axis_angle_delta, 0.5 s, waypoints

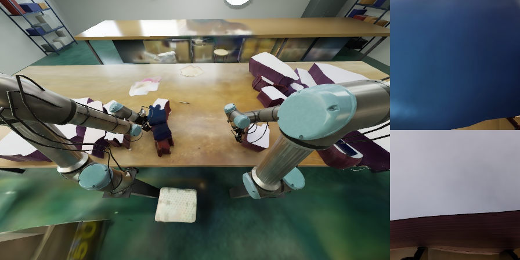R 324 -390 19, -26 -50 -83, -89 46 0, 85. L 445 360 24, 16 -44 -88, -95 -32 -1, 88. Camera -118 -18 777, 57 1 -82, 0 -100 -1

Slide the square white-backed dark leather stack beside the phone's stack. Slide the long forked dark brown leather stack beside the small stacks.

right position: -1.0 -4.3 0.1; rotation: -0.82 -0.57 0.10 0.2; gripper: 8.4
left position: 1.1 -4.2 0.0; rotation: 0.02 0.08 -1.00 5.1
